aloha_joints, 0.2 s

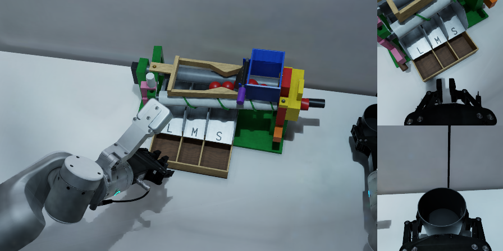R joints 35 28 -34 -56 44 3 -9, 707 -311 55, 97 1 -26, 1 -100 0, 60. L joints -53 45 58 -104 -88 51 31, 534 108 127, 61 -34 -72, -49 -87 0, 11. Camera 103 -15 1043, 48 8 -87, 15 -99 0
[-0.927, 0.789, 1.005, -1.815, -1.527, 0.883, 0.538, 0.16, 0.618, 0.487, -0.600, -0.983, 0.761, 0.051, -0.152, 0.85]

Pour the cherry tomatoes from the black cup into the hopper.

[-0.927, 0.789, 1.005, -1.815, -1.527, 0.883, 0.538, 0.16, 0.615, 0.475, -0.602, -0.955, 0.760, 0.027, -0.141, 0.27]
